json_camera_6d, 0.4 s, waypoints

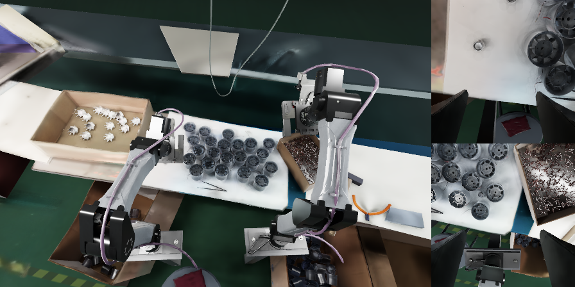R 263 -38 745, -4 3 100, 100 -5 4, 87. L -178 56 894, 3 3 100, 100 1 -3, 81. Camera 927, 2 -51 -86
{"right": {"position": [0.263, -0.038, 0.745], "rotation": [-0.047, -0.998, 0.030, 0.998, -0.046, 0.038], "gripper": 0.087}, "left": {"position": [-0.178, 0.056, 0.894], "rotation": [0.015, -0.999, 0.030, 0.999, 0.014, -0.032], "gripper": 0.081}}

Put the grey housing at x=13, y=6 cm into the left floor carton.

{"right": {"position": [0.263, -0.038, 0.745], "rotation": [-0.047, -0.999, 0.028, 0.998, -0.046, 0.038], "gripper": 0.087}, "left": {"position": [-0.111, 0.038, 0.944], "rotation": [0.092, -0.996, 0.015, 0.994, 0.091, -0.067], "gripper": 0.081}}
